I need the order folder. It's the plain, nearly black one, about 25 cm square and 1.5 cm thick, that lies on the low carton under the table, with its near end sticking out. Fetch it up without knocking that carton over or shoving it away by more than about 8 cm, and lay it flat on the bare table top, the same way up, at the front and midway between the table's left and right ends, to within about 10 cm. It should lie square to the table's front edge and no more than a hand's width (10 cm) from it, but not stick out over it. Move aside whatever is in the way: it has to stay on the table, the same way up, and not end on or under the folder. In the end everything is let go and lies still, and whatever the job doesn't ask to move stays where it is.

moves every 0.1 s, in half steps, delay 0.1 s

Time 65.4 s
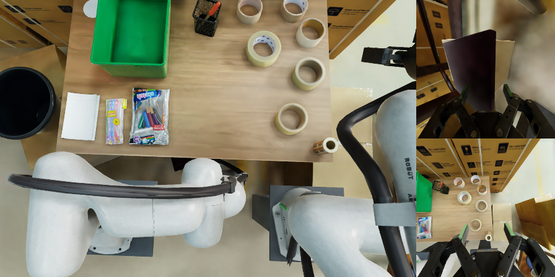C581 R589642316501588548600501496085e570599167 L483849279480571568519571432085e493687236

hold
hold
hold
L500500500500500500460
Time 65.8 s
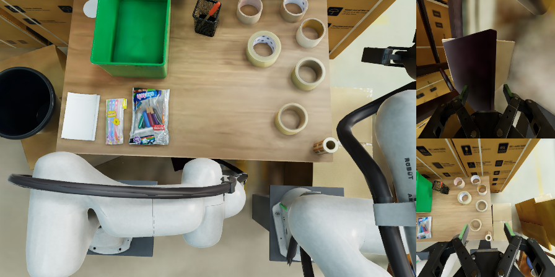C581 R589642316501588548600501496085e570599167 L483849279480571568520571432085e493687236

L500500500500500500460
L500500500500500500460
L500500500500500500460
L500500500500500500460
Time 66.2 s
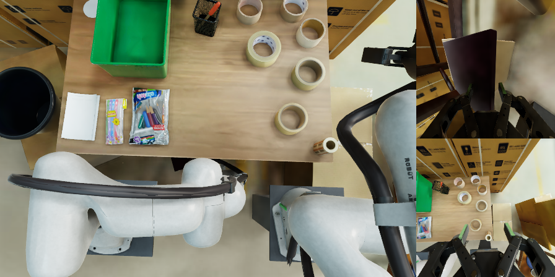C581 R589642316501588548600501496085e570599167 L483849279480571568520571432060e493687236

L500500498500500500460
L500504496498500500460
L500504496498500500460
L500504498498500500460
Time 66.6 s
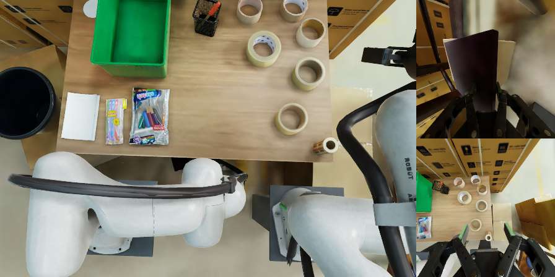C581 R589642316501588548600501496085e570599167 L483849280480570568519571432049e493687236

L500504498
L500504498
L500504498
L500504498
L498494496502500502490
L498486496506500502490
L498476496512500505490
L498466496516500505490
L498454496520500507460
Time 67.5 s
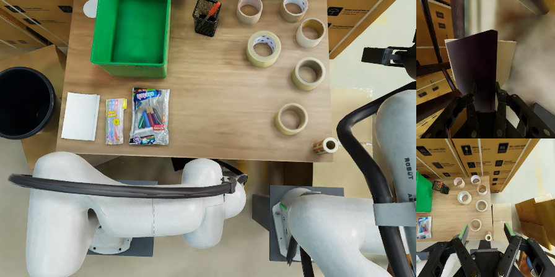C581 R589642316501588548600501496085e570599167 L483848279480568570519573434046e494687235

L498444494521500509460
L496434494525500512460e514470469
L494424492527500514460e514466467
L492416492529498514462
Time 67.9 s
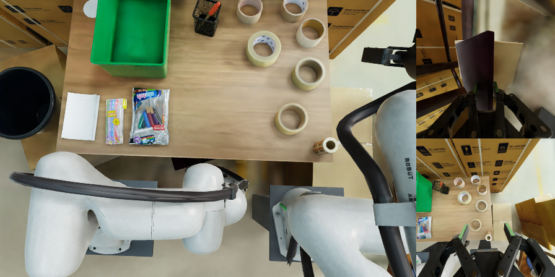C581 R589642316501588548600501496085e570599167 L484844279480560578518580443036e494686232

L491410489531498516466
L491406489531498516469
L489404487533498516472
L489392479525498514475
